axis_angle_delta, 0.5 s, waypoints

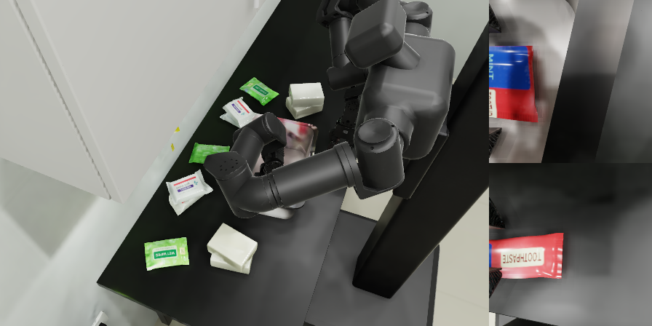R 82 -139 16, -1 24 -97, -100 -5 -1, 37. L 255 99 6, 0 0 -100, 93 38 0, 87. Camera 59 803 1167, 23 -55 -80, -92 -39 1

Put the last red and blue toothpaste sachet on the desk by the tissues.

right rotation: -0.10 0.98 0.19 0.1; gripper: 1.4
left position: 0.0 0.0 -0.3; rotation: -0.14 0.73 -0.67 0.1; gripper: 8.6
